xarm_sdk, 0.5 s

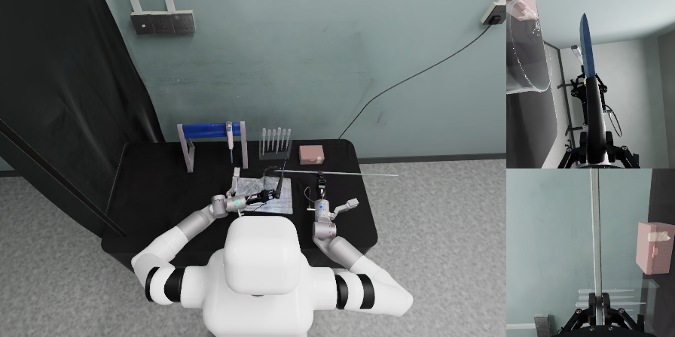R 515 -259 173, 100 -4 1, 1 1 -100, 8. L 414 -71 178, 28 -96 2, -11 -2 99, 23. Camera -136 5 1222, 54 2 -84, 3 -100 0
right.set_servo_cartesian([515.3, -258.6, 172.8, -89.5, 0.5, -92.4])
right.set_gripper_position(99)
left.set_servo_cartesian([414.2, -70.6, 177.6, 89.1, -6.2, 16.1])
left.set_gripper_position(284)

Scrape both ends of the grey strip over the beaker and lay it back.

right.set_servo_cartesian([515.3, -258.5, 172.7, -89.4, 0.5, -92.3])
right.set_gripper_position(25)
left.set_servo_cartesian([414.1, -41.7, 174.1, 89.3, -6.0, 16.2])
left.set_gripper_position(153)
